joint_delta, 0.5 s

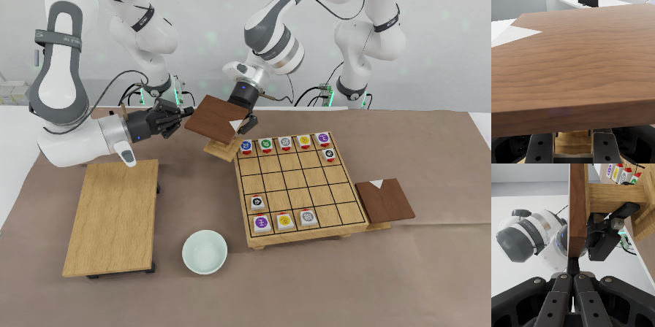R joints -21 15 16 -110 64 68 -38, 452 -191 279, -47 88 -7, 1 -7 -100, 1. L joints -33 4 -21 -122 119 154 -130, 478 -102 203, 83 -41 -37, -44 -90 -1, 27. Camera 1052 -54 873, -59 1 -81, 0 100 2

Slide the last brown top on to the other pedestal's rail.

R525548512551514523533499 L500499501498499502497473
